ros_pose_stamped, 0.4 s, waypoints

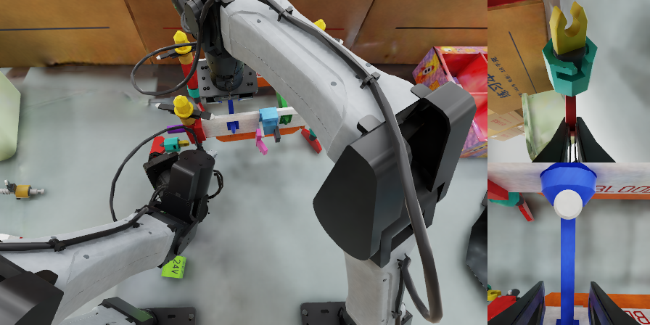R 425 28 158, 32 1 -95, 9 -100 2, 39. L 325 193 79, 76 54 -35, -38 -7 -92, 7. Camera 80 6 553, 43 -1 -90, -3 -100 0
right_pose: {position: {x: 0.4255, y: 0.0276, z: 0.1581}, orientation: {x: 0.985, y: 0.047, z: 0.164, w: 0.001}}
right_gripper: {position: 0.0386}
left_pose: {position: {x: 0.3249, y: 0.1930, z: 0.0788}, orientation: {x: -0.698, y: 0.436, z: -0.218, w: 0.525}}
left_gripper: {position: 0.0073}

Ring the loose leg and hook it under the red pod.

right_pose: {position: {x: 0.4355, y: 0.0282, z: 0.1473}, orientation: {x: 0.984, y: 0.042, z: 0.173, w: -0.002}}
right_gripper: {position: 0.0384}
left_pose: {position: {x: 0.3249, y: 0.1932, z: 0.0789}, orientation: {x: -0.698, y: 0.435, z: -0.218, w: 0.526}}
left_gripper: {position: 0.0000}
